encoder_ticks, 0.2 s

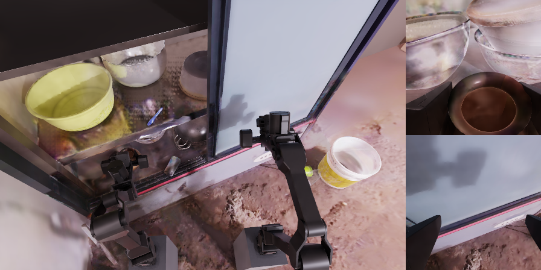R joints -1 69 73 -44 -1 0, 349 -230 276, 75 1 -66, 0 -100 -1, 86. L joints 16 94 26 52 6 9, 404 332 104, 95 18 -27, 15 -98 -12, 65. Camera -98 18 932, 57 -4 -82, -8 -100 -1
2042,2836,2875,1543,2041,2054,86,2235,3118,2344,2642,2111,2148,65

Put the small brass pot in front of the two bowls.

2042,2836,2875,1543,2041,2054,86,2231,3123,2342,2648,2107,2147,58
